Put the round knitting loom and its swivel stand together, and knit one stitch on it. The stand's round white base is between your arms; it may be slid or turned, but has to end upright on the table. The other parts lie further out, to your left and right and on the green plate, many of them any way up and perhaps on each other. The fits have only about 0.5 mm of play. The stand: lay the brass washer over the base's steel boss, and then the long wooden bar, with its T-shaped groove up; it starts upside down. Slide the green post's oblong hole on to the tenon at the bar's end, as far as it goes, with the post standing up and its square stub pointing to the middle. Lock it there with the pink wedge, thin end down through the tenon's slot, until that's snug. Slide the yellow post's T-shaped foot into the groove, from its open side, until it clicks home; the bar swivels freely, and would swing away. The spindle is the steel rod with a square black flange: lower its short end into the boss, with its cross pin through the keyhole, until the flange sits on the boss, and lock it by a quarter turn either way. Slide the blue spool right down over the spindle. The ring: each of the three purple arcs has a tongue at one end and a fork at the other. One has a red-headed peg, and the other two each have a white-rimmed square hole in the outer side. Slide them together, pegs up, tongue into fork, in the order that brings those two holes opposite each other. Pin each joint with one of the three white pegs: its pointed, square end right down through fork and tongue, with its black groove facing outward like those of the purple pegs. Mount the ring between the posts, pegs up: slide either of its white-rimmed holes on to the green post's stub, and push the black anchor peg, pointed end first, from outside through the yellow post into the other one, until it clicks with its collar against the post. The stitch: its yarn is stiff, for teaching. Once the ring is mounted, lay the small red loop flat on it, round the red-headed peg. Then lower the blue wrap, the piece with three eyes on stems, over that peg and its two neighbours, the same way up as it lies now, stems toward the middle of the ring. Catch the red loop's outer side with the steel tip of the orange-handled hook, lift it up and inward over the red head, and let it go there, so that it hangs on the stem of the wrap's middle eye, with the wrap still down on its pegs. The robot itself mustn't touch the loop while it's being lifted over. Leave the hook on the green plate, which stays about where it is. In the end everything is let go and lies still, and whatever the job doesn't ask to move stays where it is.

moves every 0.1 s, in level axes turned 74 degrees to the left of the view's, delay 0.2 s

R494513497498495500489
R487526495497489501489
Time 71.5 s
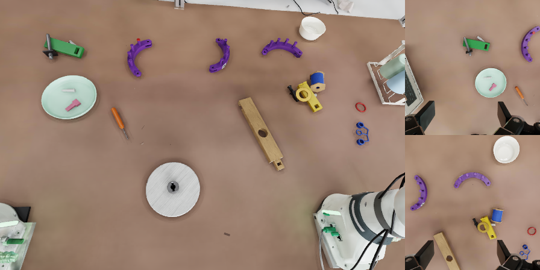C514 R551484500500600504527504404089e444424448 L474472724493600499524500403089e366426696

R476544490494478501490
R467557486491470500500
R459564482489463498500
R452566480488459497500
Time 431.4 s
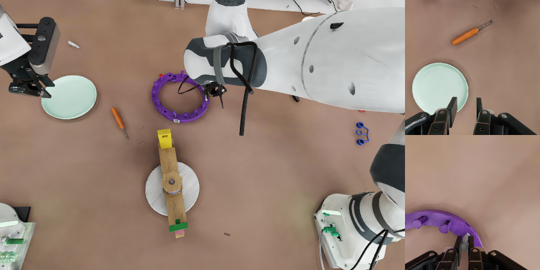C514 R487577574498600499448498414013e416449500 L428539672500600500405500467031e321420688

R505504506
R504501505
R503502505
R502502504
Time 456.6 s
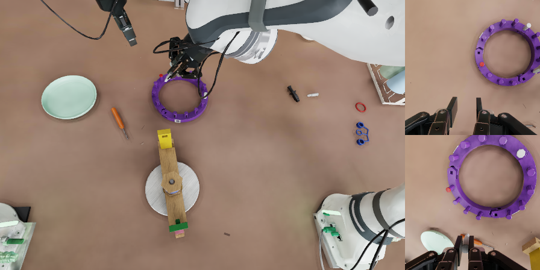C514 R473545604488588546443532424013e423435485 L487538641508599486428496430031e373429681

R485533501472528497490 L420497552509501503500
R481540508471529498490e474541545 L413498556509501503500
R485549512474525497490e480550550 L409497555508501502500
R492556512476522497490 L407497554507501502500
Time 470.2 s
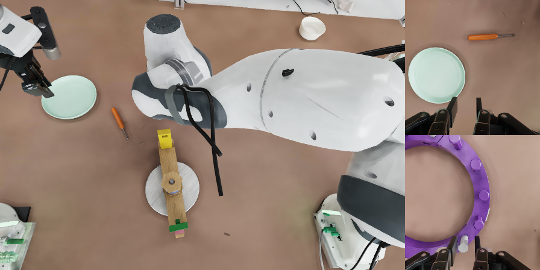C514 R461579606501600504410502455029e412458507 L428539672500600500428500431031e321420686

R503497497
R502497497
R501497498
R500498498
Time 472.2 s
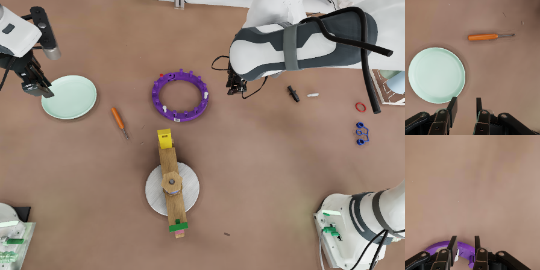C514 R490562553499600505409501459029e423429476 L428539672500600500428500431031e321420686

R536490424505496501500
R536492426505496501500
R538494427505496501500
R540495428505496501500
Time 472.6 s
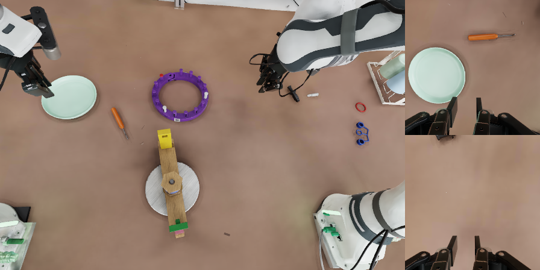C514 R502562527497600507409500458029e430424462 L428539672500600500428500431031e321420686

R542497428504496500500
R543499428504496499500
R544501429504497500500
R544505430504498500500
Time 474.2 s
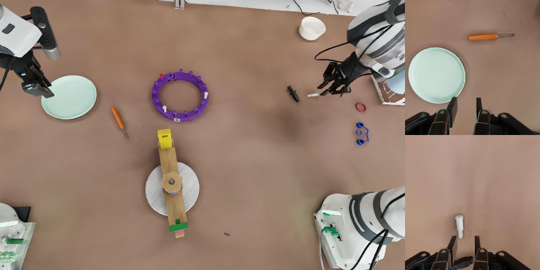C514 R531575467494599514410500457029e448429464 L428539672500600500428500431031e321420686

R507500502
R503502501
R500503500
R499502500
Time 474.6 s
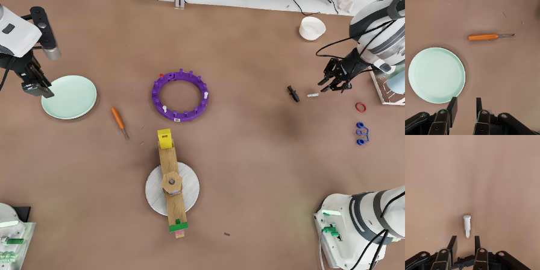C514 R534574468494599516411502455029e449430464 L428539672500600500428500431031e321420686

hold
hold
R499498500
R499498500
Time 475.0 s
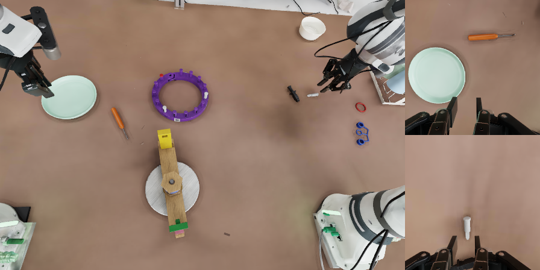C514 R534575467494599514411501455029e449431465 L428539672500600500428500431031e321420686

R499498500
R499498500
R499498500
R499498500
R498507502
R498515503
R497517503
R497522500
R498523498
R500522497497499500500
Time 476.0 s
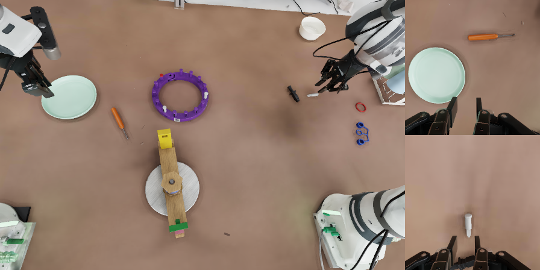C514 R533576469494598517410502455029e450431466 L428539672500600500428500431031e321420686

R502520497497499499500
R504518497497500499500
R505517497497500498500
R506514497497500498500
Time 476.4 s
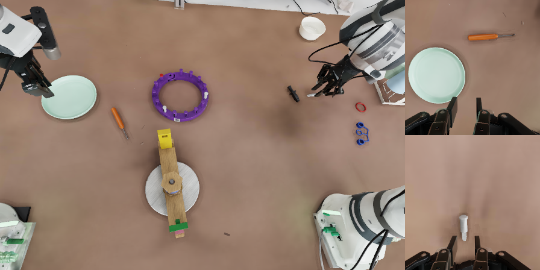C514 R531581470492598517411501455029e452433469 L428539672500600500428500431031e321420686

R505514497497499498500
R505514497
R505512497
R505510496
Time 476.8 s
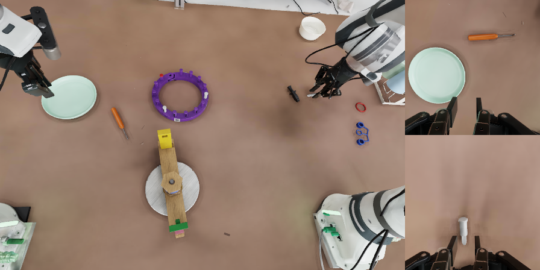C514 R531583470493598516410501455029e453435470 L428539672500600500428500431031e321420686

R505508495
R505507496
R504506497
R502504498
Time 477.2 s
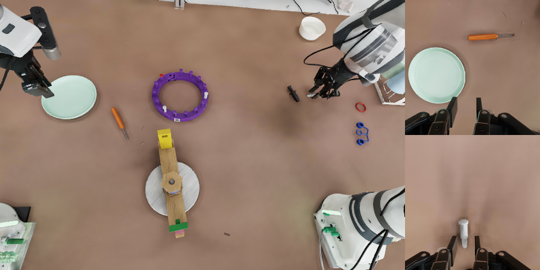C514 R532585470493599515411501455029e454436471 L428539672500600500428500431031e321420686

R501502499
hold
hold
hold
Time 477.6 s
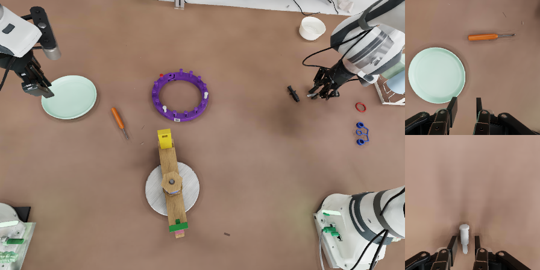C514 R533587469494599514411501455029e455437472 L428539672500600500428500431031e321420686

hold
R500499500501500500472
R499499500501500500472
R499499500501500500473
R499499500501500501488
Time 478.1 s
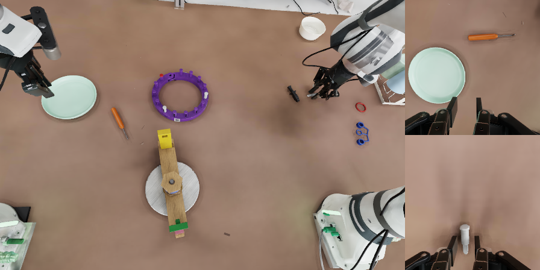C514 R533587469494599514411501455020e455437472 L428539672500600500428500431031e321420686

R499499501500500501491
R499499501500500501491
R499499502500500501491
R498499502
R498499501
R498499501
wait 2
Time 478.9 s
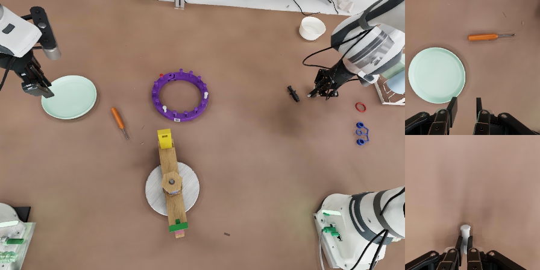C514 R533587469494599514411501455010e455437472 L428539672500600500428500431031e321420686

hold
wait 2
R500484499
R500469499
R496449510499489498491
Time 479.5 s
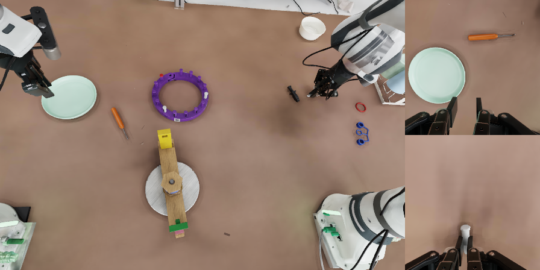C514 R533586469493599514411501454010e455436472 L428539672500600500428500431031e321420686

R491433522498478497491
R480433543498468495491 L511500495499492505500
R470439559499462495491 L523500491499484510500
R460454572500459494491 L540501484498475517500
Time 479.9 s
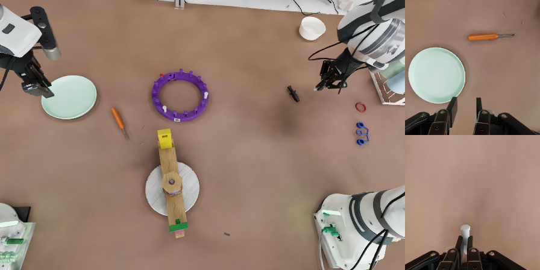C514 R535573470493600506418498442010e448431467 L428539672500600500428500431031e322420686

R456464577500457494491 L555504477496469523500
R456473579501457494491 L570509470492465527500
R459478581501456493491 L581514466489462529500
R461483582501456492491 L589516463487461529500
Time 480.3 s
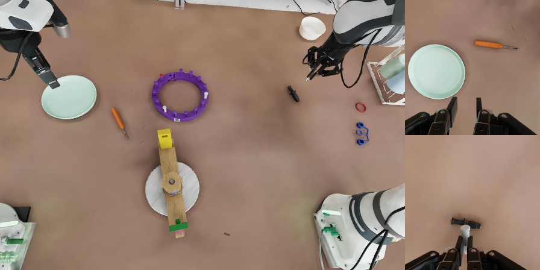C514 R526558490498600499450498414010e438423455 L436535669489599497447492415031e334420685

R462486584502454491491 L593516461485461528500
R465488585503454490491 L595514459483462525500
R467489585503453490491 L595511458482463523500
R469490585503453490491 L593509457482465521500
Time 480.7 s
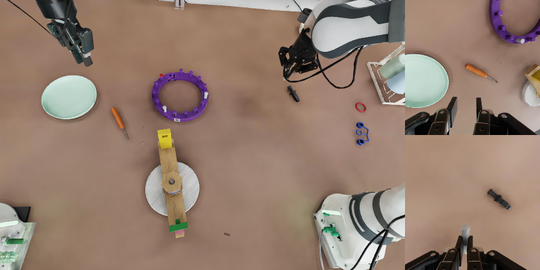C514 R514553515506600499492500400010e434422452 L459537658471592475489471405031e367427687

R471492586503453489491 L592508455482467519500
R474497586504454489491 L589508451482469516500
R474501587505454490491 L587509447481470514500
R474505587506454491491e494514545 L577510437481472512500
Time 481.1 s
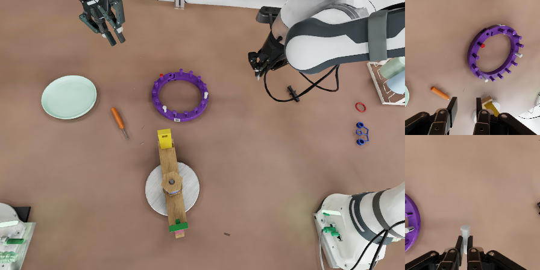C514 R502549540513599508538502408010e431422456 L486537646471580447530455416031e392443690

R475507586506455491491e497516546 L570510429481472510500
R477508582507455492491 L532512425484477507500
R479508578508456493491 L494514425488482506500
R484508567508459495491 L457513441494490505500
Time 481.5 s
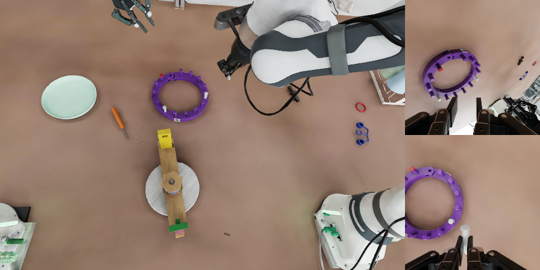C514 R493548562515597519573502431010e428424465 L506537631482566427554445436031e404457690

R488508558508462496491 L433512458498494505500
R494507542508469497491 L439513473501497503500
R498507530507475498491 L453515481
R501506519505485498491 L470514489
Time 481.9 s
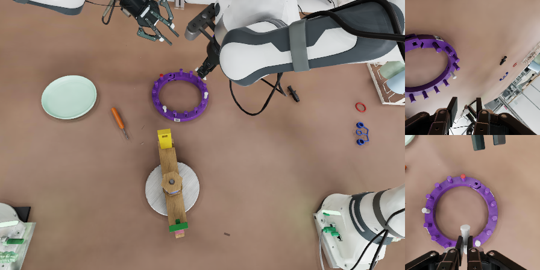C514 R485549583507594532596502473010e429429474 L502541609490556418565441452031e402454686

R501505512504492499491 L483513493
R500504510503496499491 L490511496
R499504509503497500491 L493509498
R500505509 L494507498
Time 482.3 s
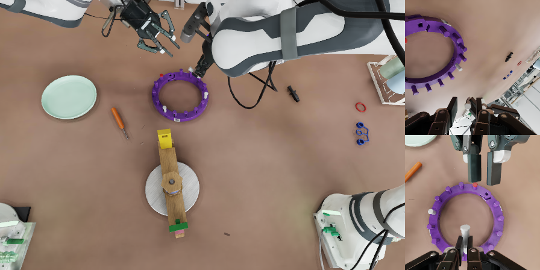C514 R485549587503593536599501489010e431430476 L494542606491557419566442452031e397448685

R500505508 L494507498
R501505506 L495507498
R502504505 L496505498
R501502503 L498502499
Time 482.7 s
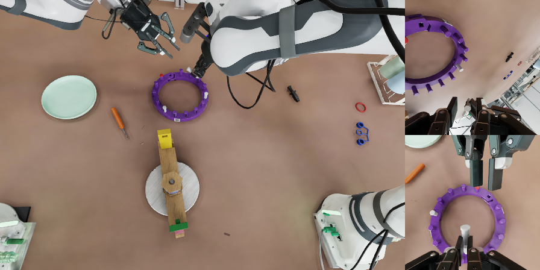C514 R484549588502593538600502491010e431430477 L494543606491557418566442452031e397448685

hold
L500499501
L500499502
hold
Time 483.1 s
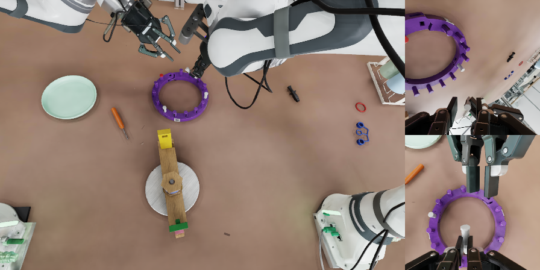C514 R485550589502592538600501491010e432431478 L493544605491557418566442452031e397448684

hold
hold
hold
hold
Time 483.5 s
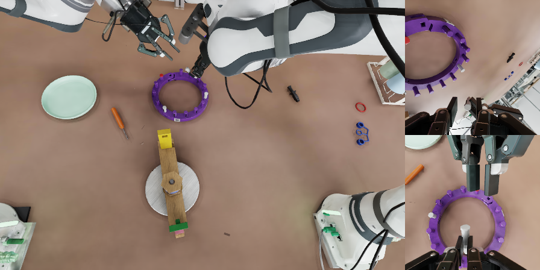C514 R485550589502592539600501491010e432431478 L493544606491557419566442452031e396447684

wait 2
L493498492
L486497484501499501500
L481498478
L480498477502498502500
L485498482
L490501486
L495503488
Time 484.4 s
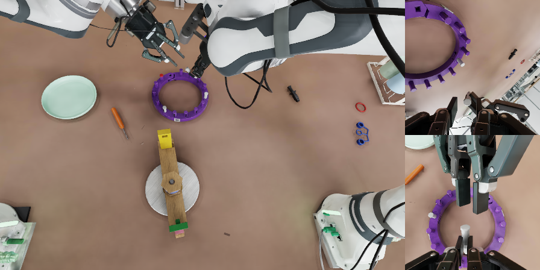C514 R485550589502592539600501491010e432431478 L488544600491558419566443452031e395446682

L498505490
L500505490
L501505489
L502506488
